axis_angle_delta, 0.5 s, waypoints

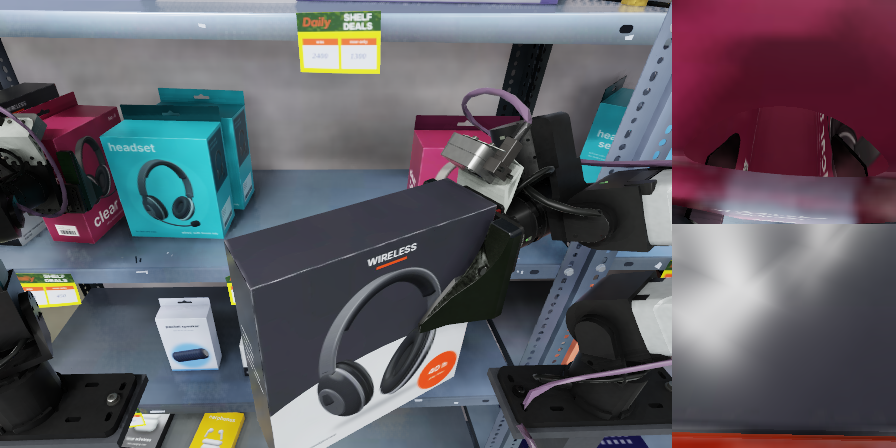R 26 -89 155, -46 89 -8, 89 46 -2, 62. L 381 441 86, 99 -8 -13, -7 -100 2, 76. Camera -256 -4 424, 84 -3 -55, -3 -100 1

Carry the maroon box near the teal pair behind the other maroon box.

right position: 0.0 0.0 0.0; rotation: 0.47 -0.80 0.36 0.1; gripper: 2.0
left position: -9.0 -1.0 3.9; rotation: -0.23 0.49 0.84 14.8; gripper: 3.5
